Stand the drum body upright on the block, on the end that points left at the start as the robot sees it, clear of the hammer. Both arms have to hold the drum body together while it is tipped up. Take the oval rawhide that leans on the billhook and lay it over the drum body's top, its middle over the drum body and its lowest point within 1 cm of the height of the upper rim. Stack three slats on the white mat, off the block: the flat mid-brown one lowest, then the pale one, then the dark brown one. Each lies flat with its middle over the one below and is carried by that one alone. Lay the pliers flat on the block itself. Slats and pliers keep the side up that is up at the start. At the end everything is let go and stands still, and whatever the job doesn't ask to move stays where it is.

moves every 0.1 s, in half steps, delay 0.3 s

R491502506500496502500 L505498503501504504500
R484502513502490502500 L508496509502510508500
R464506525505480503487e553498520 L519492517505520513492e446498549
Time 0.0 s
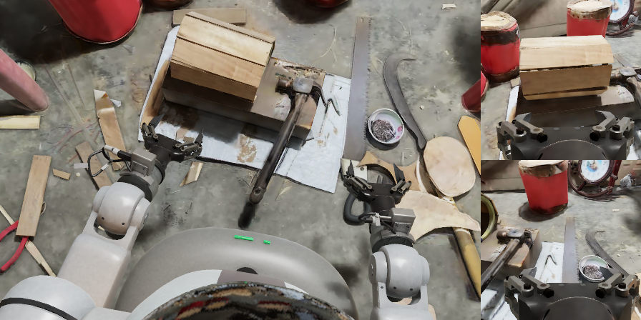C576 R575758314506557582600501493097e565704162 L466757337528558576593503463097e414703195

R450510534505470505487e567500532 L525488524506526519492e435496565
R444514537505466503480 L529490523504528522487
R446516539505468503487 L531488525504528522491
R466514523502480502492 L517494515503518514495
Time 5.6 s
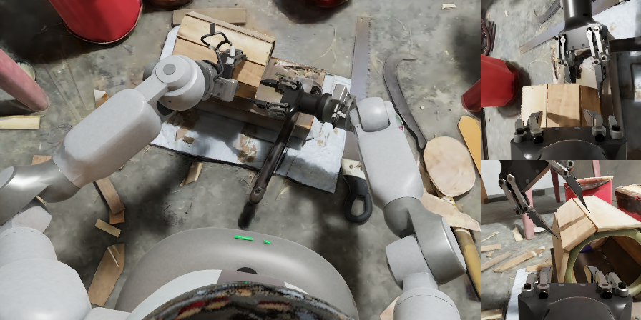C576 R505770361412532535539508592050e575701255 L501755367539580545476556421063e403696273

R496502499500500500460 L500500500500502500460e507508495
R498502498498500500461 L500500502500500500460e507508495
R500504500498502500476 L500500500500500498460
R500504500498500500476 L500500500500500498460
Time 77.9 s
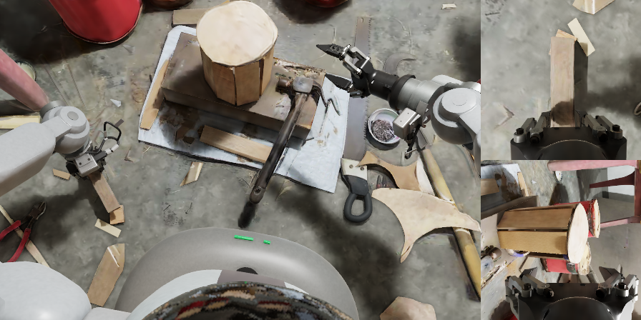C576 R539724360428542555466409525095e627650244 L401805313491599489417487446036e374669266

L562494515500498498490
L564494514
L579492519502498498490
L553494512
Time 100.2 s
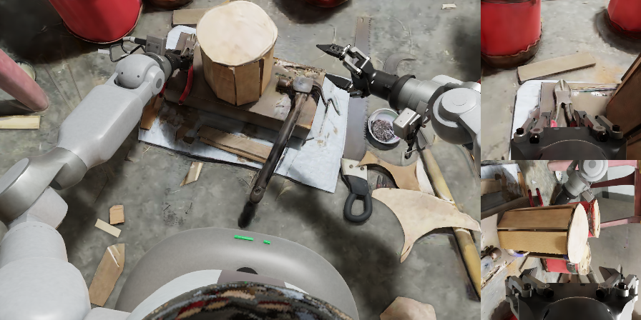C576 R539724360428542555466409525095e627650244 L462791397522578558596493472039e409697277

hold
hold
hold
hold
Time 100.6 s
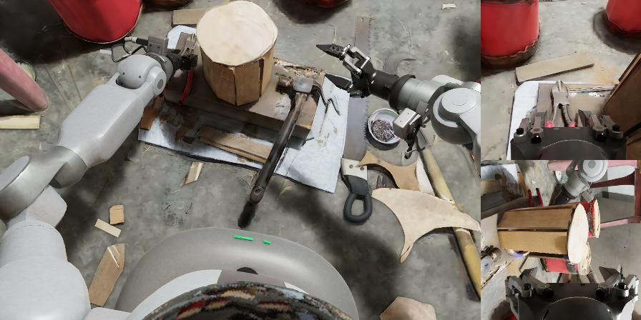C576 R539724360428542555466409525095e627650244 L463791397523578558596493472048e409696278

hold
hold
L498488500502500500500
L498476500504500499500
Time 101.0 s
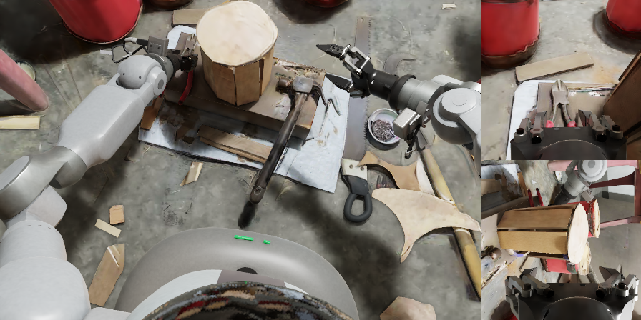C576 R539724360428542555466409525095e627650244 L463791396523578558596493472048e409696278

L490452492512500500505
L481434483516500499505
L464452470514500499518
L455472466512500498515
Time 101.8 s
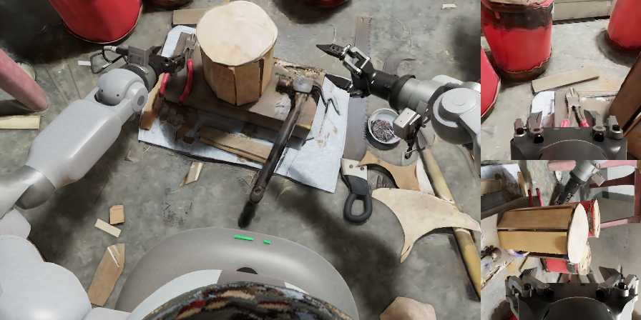C576 R539724360428542555466409525095e627650244 L452779392522570568596497473065e394693267

L439496459506500501511
L460492473506500501500
L473494479506500499512
L473494479504500499511
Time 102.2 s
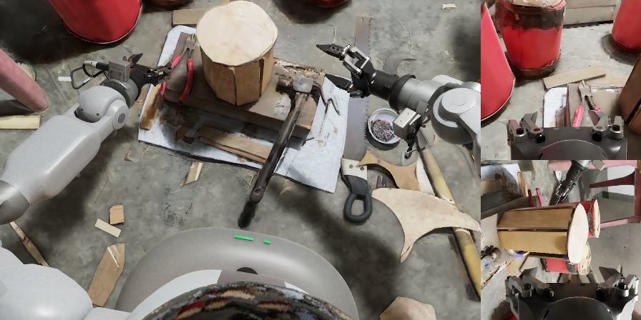C576 R539724360428542555466409525095e627650244 L442777386522566572596498473080e385688261

L469498477502500500508
L479494484504500499500
L483498485
L486498489
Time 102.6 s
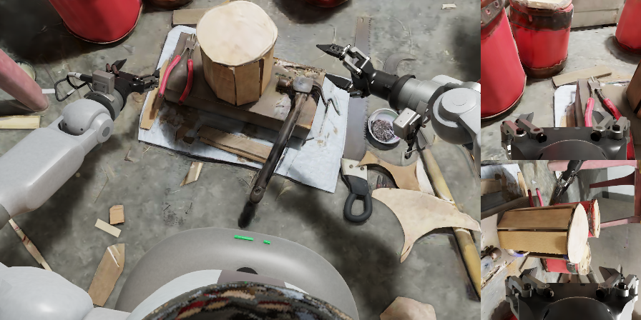C576 R539724360428542555466409525095e627650244 L435775381521563574596499473091e380684256

L493498493
L495498493502500500500
L492498491
L486500490
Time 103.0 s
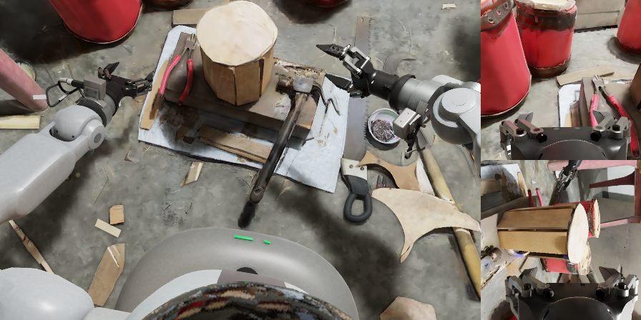C576 R539724360428542555466409525095e627650244 L432775379521562575596500473092e377682254

L488498492502500500500
L495500493
L499502494
hold
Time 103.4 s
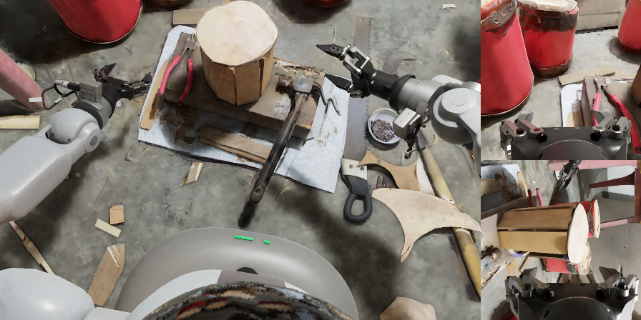C576 R539724360428542555466409525095e627650244 L430774378521561576596500473092e376681253

hold
hold
hold
hold
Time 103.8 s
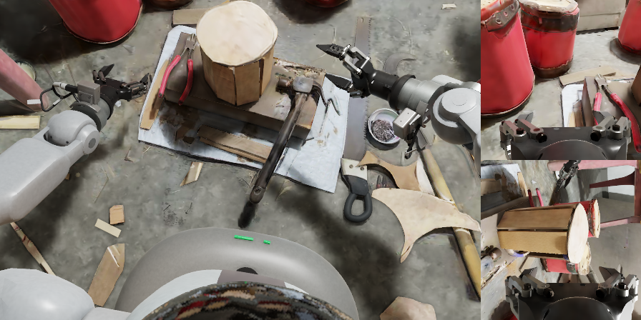C576 R539724360428542555466409525095e627650244 L429774377521561576596500473092e376680252

hold
hold
hold
hold
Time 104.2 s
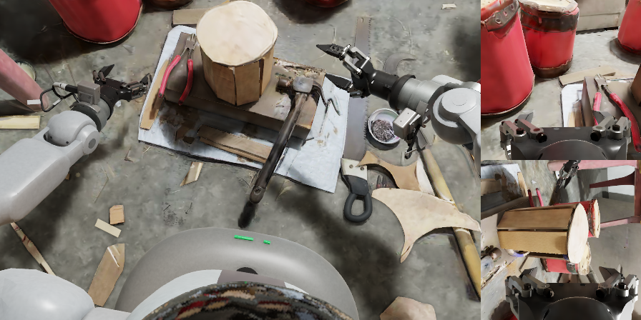C576 R539724360428542555466409525095e627650244 L429774377521561576596500473092e376681252

hold
hold
hold
hold
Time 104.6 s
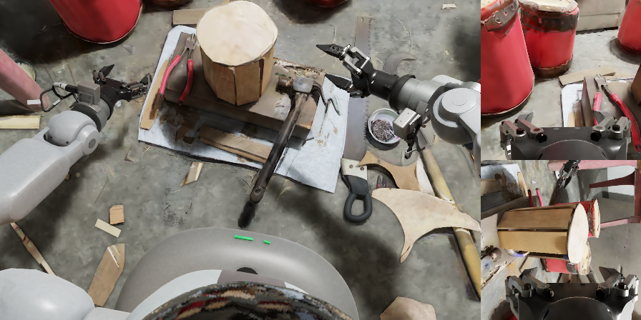C576 R539724360428542555466409525095e627650244 L429774377521561576596500473092e376681252

hold
hold
hold
hold
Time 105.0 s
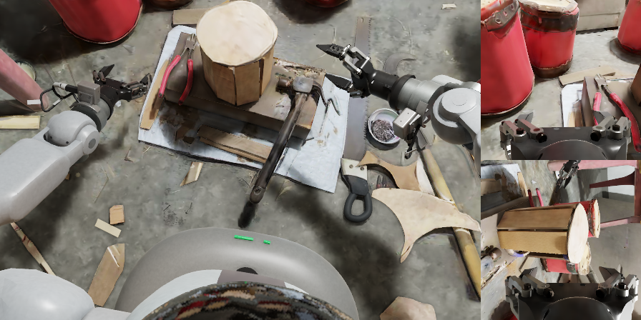C576 R539724360428542555466409525095e627650244 L429774377521561576596500473092e376681252

done
